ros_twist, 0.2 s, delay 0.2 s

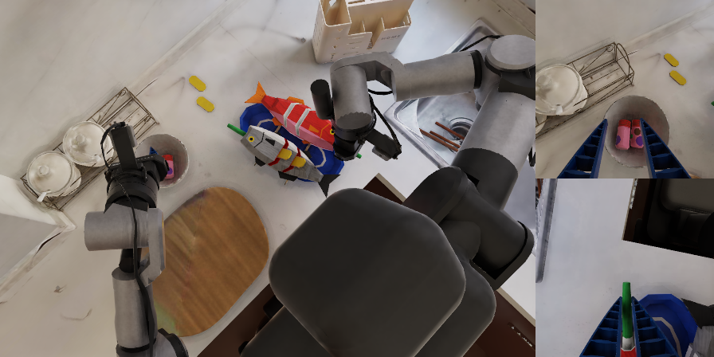R 198 -314 234, -25 -6 -97, -23 97 0, 11. L 514 54 324, 61 -35 -71, -50 -87 0, 39. Camera 141 30 1240, 15 -15 -98, -70 -71 0

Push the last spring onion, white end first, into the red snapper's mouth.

right_twist: {linear: {x: 0.012, y: 0.004, z: -0.002}, angular: {x: 0.00, y: 0.00, z: 0.00}}
right_gripper: {position: 0.004}
left_twist: {linear: {x: 0.000, y: 0.000, z: 0.000}, angular: {x: 0.00, y: 0.00, z: 0.00}}
left_gripper: {position: 0.040}
